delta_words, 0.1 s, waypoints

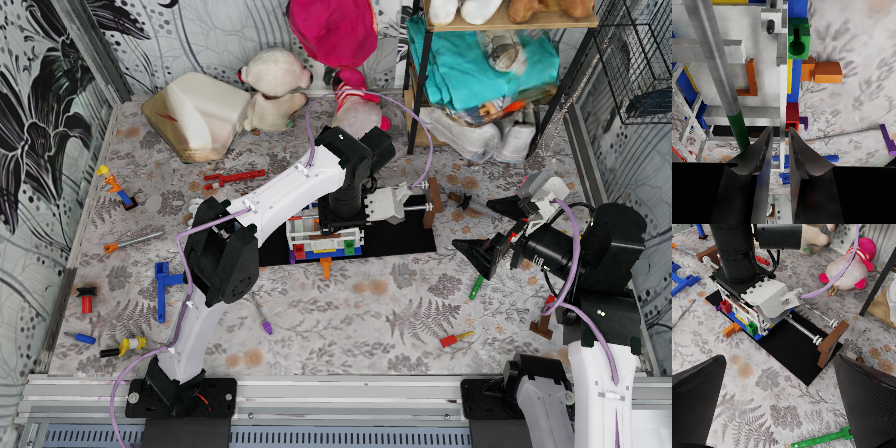R 197 672 372, -73 15 67, 67 -1 74, 89. L -45 853 464, 0 100 0, 7 0 -100, 13. Camera 963, -3 87 49, 100 3 0

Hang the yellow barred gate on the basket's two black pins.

R left 1 near 1 tipaway 0 open 1 L right 2 up 1 away 1 tipaway 0 close 1
